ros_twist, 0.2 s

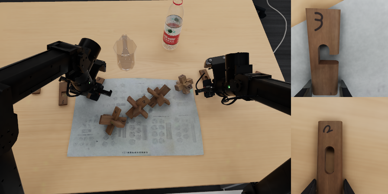R 395 -272 13, 51 10 -85, 18 -98 0, 28. L 371 153 15, 10 -4 -99, -38 -93 0, 28. Camera -1 4 704, 46 -5 -88, -5 -100 3

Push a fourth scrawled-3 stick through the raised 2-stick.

right_twist: {linear: {x: 0.001, y: 0.003, z: 0.047}, angular: {x: 0.03, y: 0.02, z: 0.00}}
right_gripper: {position: 0.000}
left_twist: {linear: {x: -0.006, y: 0.000, z: 0.043}, angular: {x: 0.01, y: 0.01, z: -0.02}}
left_gripper: {position: 0.000}
